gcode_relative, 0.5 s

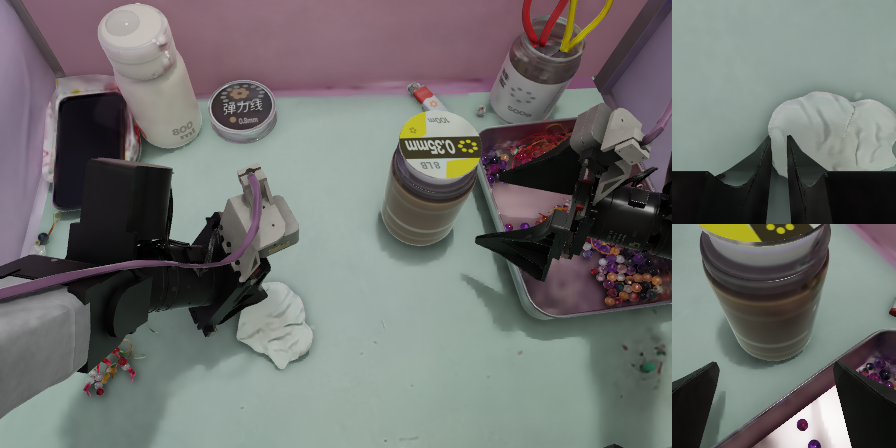R 309 -190 78, 45 86 -24, 89 -46 -1, 87. L 241 78 19, 30 -68 -67, -90 -44 5, 10. Camera 46 13 562, 45 -4 -89, -4 -100 3

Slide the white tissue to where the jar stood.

T1 G91 G1 X0.0 Y0.0 Z0.0 A0.0 B0.0 C0.0 S87.0
T2 G91 G1 X55.3 Y-22.6 Z-0.5 A0.3 B-0.1 C0.5 S0.0
